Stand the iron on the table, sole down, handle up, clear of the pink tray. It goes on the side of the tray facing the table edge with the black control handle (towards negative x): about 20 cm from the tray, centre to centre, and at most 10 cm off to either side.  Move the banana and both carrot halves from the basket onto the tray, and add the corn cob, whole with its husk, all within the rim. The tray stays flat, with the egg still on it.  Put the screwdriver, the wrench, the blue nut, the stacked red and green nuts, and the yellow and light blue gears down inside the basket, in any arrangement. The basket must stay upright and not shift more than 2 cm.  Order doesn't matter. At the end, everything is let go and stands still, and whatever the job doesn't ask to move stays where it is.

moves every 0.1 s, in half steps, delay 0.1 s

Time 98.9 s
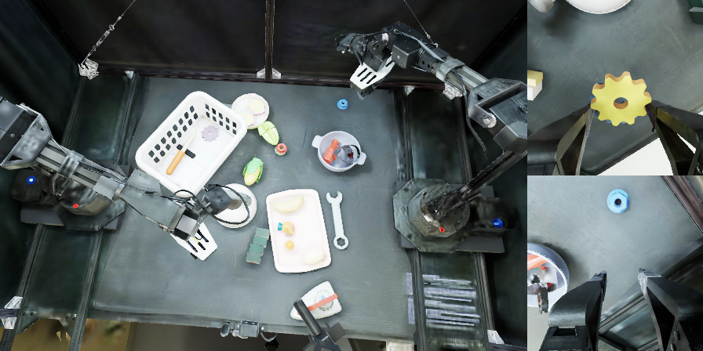C570 R574712384504600501571497570031 L459712283497600498571501429049

L485450595500494500490
L480470587500494502490
L479488565502496504490
L477496565502496506490
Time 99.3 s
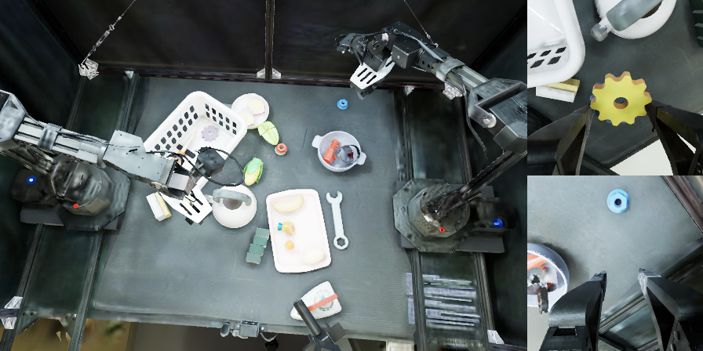C570 R574712384504600501571497570031 L457701300499600498574499432049

L475500569500498506490
L479502559500496504490
L479506561500494504490
L477506563
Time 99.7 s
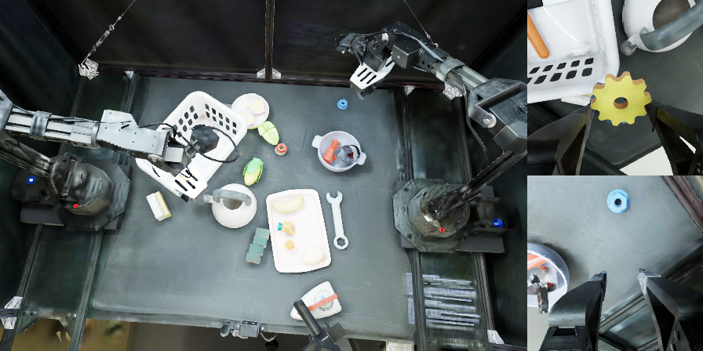C570 R574712384503600501571497570031 L454699311499600498575499433049

L482508551
L481512553500496504490
L477516559500496506490
L471528571500494504490
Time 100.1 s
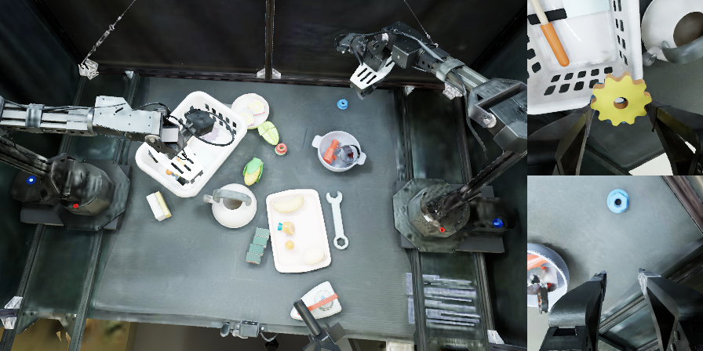C570 R574712384503600501571497570031 L452699319499600498575500434049

L469540572500494506490
L473560555
L476574543500496504490
L483564525
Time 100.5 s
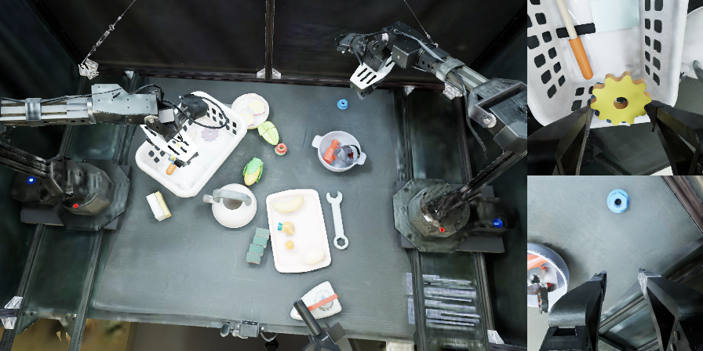C570 R574712384503600501571497570031 L447705332499600499577500437049

L487574515
L488584509498500506490
L490572504498500506490
L492566502498500506490
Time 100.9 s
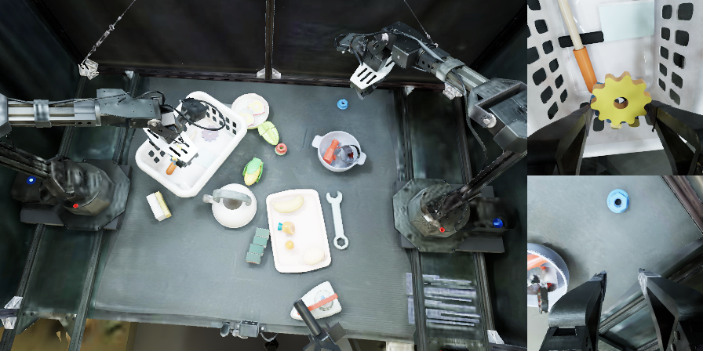C570 R574712384503600501571497570031 L446714334500600499578499437049

L492564498498502506490
L492564498498502508490
L492546496498500508490
L492542498498500506490
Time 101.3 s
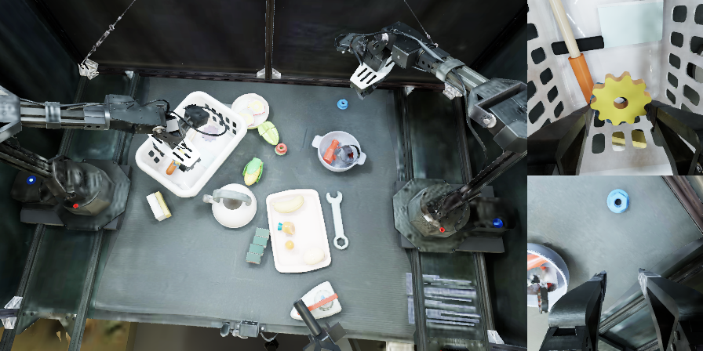C570 R574712384503600501571497570031 L446722334500600499578499437049

L492542496
L490542496498500506490
L492536496498500506490
L490534496498500506490
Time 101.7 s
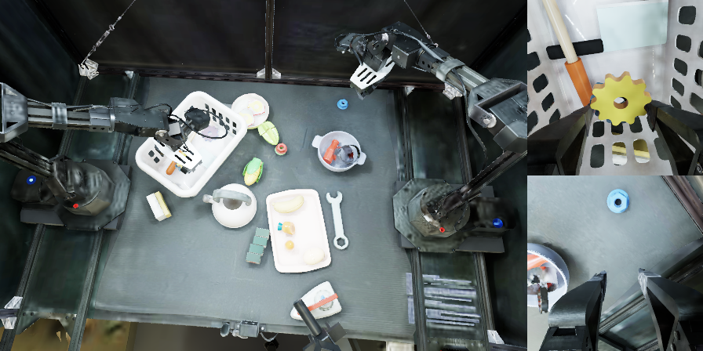C570 R574712384503600501571497570031 L446726334500600499578499437049

L488534497498500506490
L490534496498500506490
L488534497498500508490
L488530497498500508490
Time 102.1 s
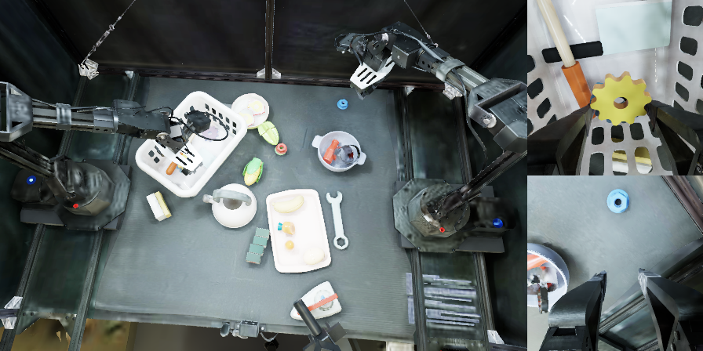C570 R574712384503600501571497570031 L446729334500600499578499437049

L488522497498500506490
L490518494498500506490
L488518495498500506490
L488518495498500506514
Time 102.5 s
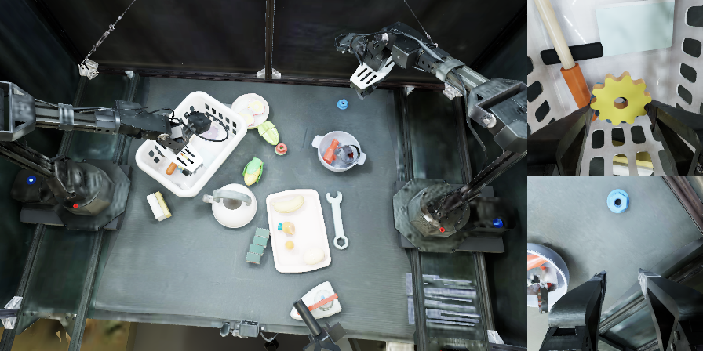C570 R574712384503600501571497570031 L446729335500600499578499437049

L490518494498500506512
L492512496498500506511
L494508496
L496504498
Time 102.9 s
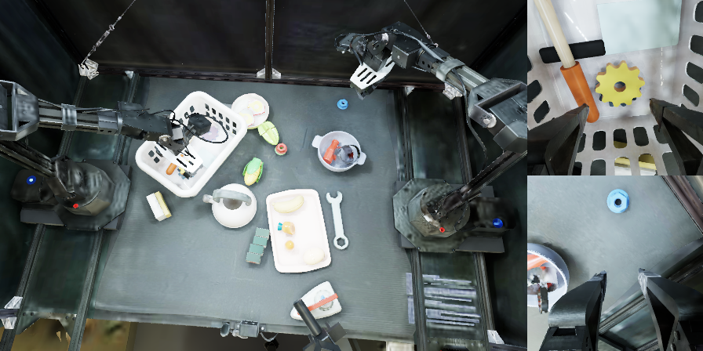C570 R574712384503600501571497570031 L445731334497600498578501437060

hold
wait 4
L502486502
L504472506
L512444509500510496500
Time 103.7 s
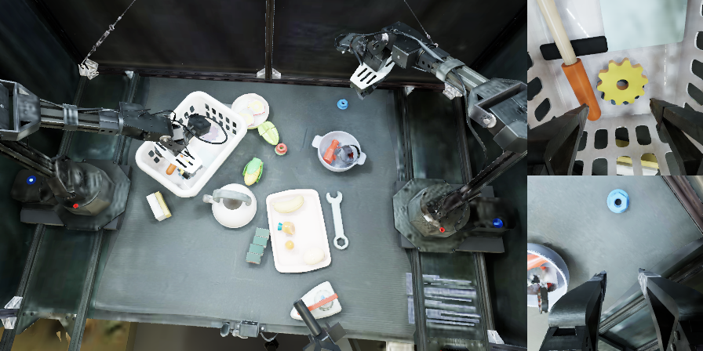C570 R574712384503600501571497570031 L444731334495600497578502437060

L523420513500518492500
L535410514498530490500
L543406514497538488500
L549406514497542488500
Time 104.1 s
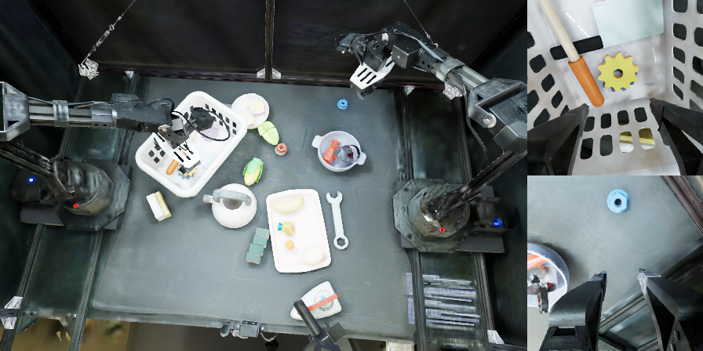C570 R574712384503600501571497570031 L447719335495600496565500424060

L553408513497542488500
L559416515497542488500
L567426517497540486500
L575446520499540488495
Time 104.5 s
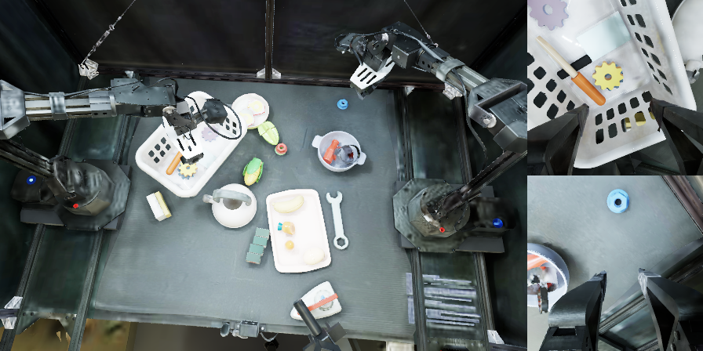C570 R574712384503600501571497570031 L455707337498600495545496411060

L581456522499540488495
L587470526499542488495
L590478530499542488500
L561486523500526490500
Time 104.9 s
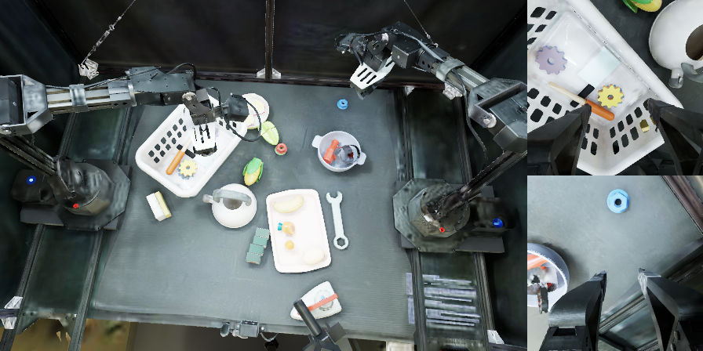C570 R574712384503600501571497570031 L468703340501600494520494402055

L561490523499526488500
L571494527499534488500
L561490521499526488500
L563492523499526488500
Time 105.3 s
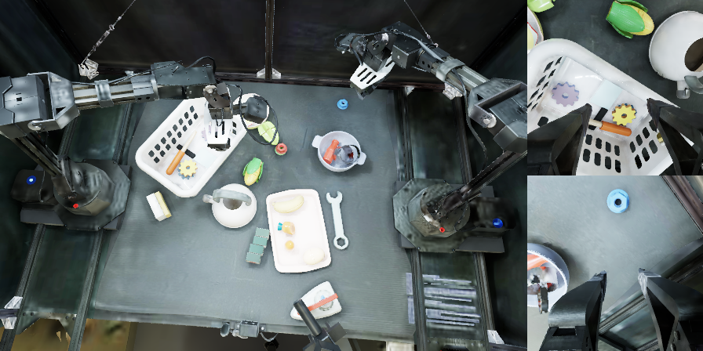C570 R574712384503600501571497570031 L478704344503600493500493400054

L573494527499534486500
L557492521501526488500
L559492523501524488500
L569492527501530486500
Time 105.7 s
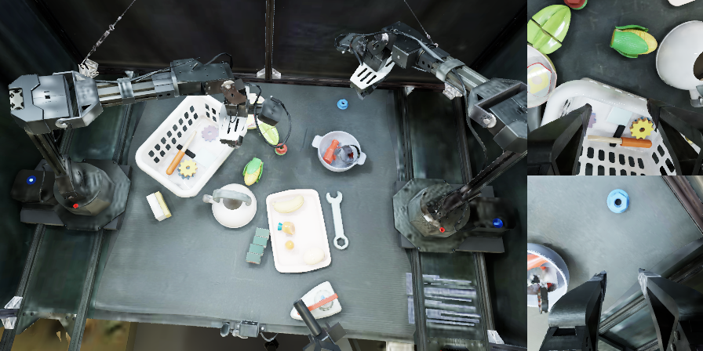C570 R574712384503600501571497570031 L488706347505600491483492402054

L576494530501536484500
L576496530501536484500
L574496533501536484500
L572498535501536484500
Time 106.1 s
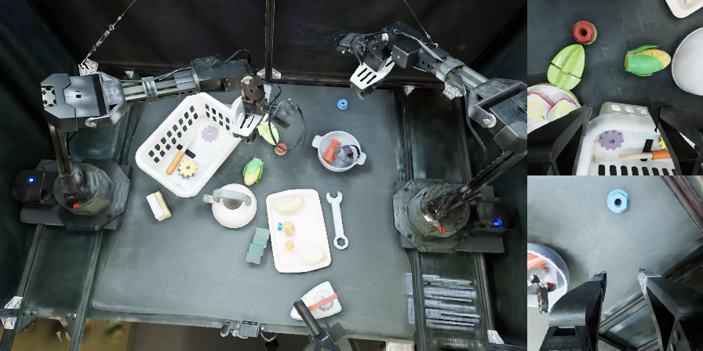C570 R574712384503600501571497570031 L501709351508599490458494409054

L568512531503536482500
L561526525503538482500
L543512518503526484500
L532514508501518486500
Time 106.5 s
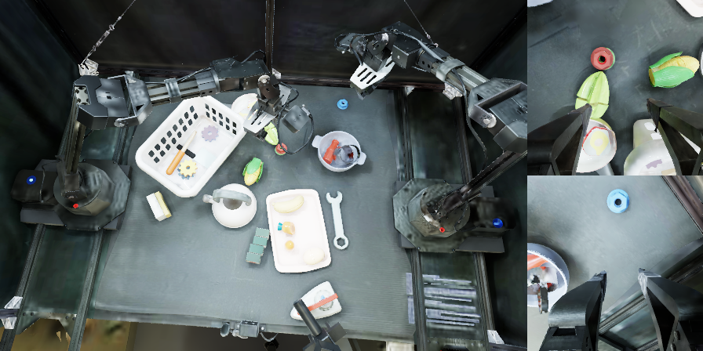C570 R574712384503600501571497570031 L509715354510599488441497420054

L526514505501514488500
L522520501501514488500
L518514499502512490500
L514510499500506492500
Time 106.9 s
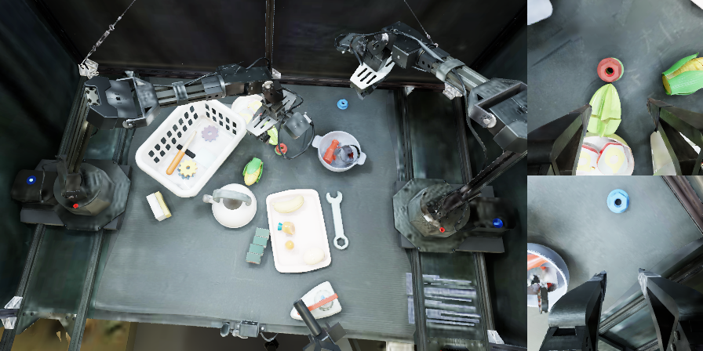C570 R574712384503600501571497570031 L512721355513598488433500426054

L512504497500502494500
L512502495500500494500
L510502496
L512498495500500494500
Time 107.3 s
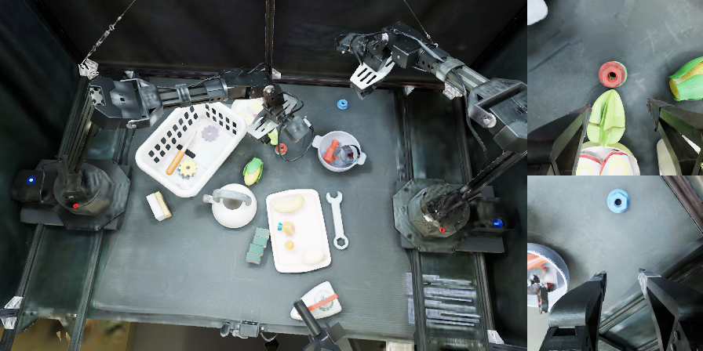C570 R574712384503600501571497570031 L513726355513598488432500426054

L510502494
L512498493
L512492493500502494500
L510488494500502494500
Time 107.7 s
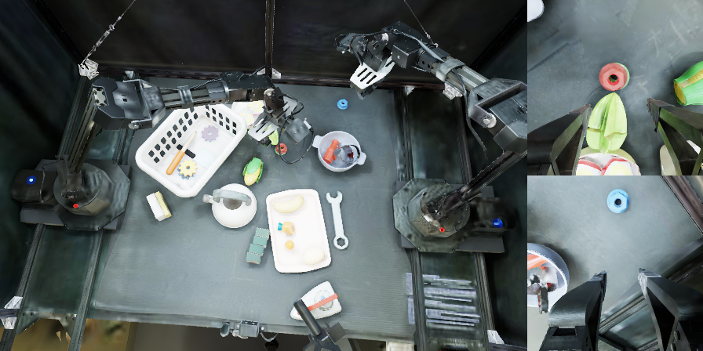C570 R574712384503600501571497570031 L513728355514598488433500426054

L510484492500502494500
L510480492500502494500
L510482494
L510480494500502494500
L508482494
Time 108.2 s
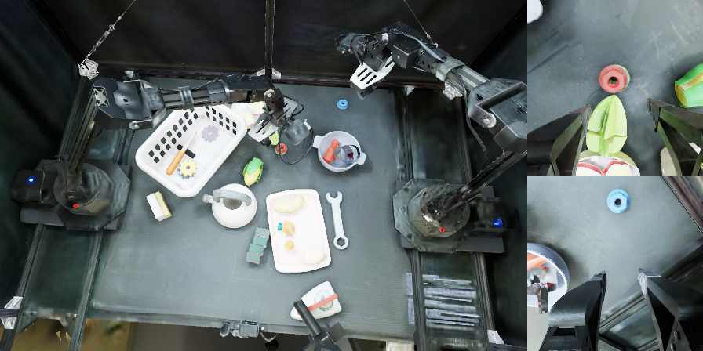C570 R574712384503600501571497570031 L514729354514598488432501426054

L504484498
L504484502
L504484502
L504484502
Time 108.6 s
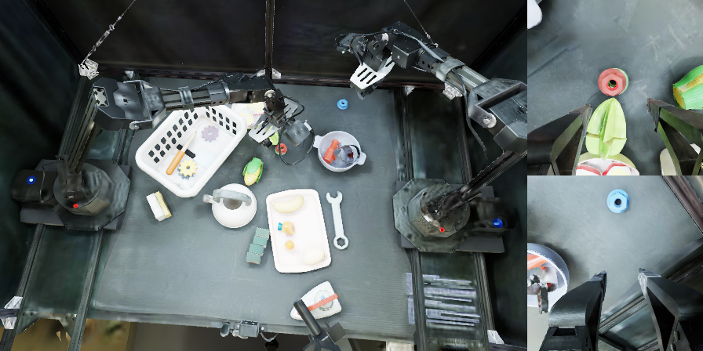C570 R574712384503600501571497570031 L514728354515598487432501427054

L504490500
L502494502
hold
L500496502
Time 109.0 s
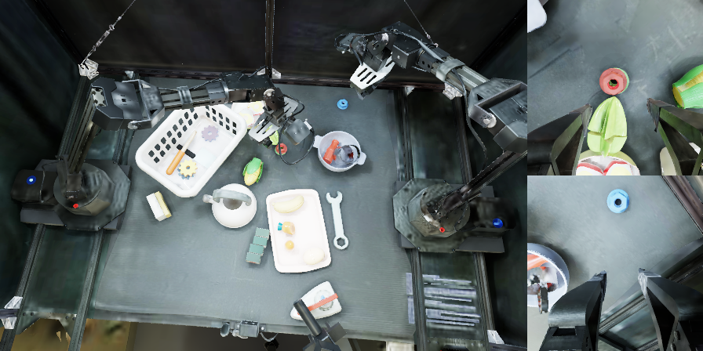C570 R574712384503600501571497570031 L514727354515598488432501427054

L502496502
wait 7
L506508504498498502500
L512514505498498504500
L510540504496498506500
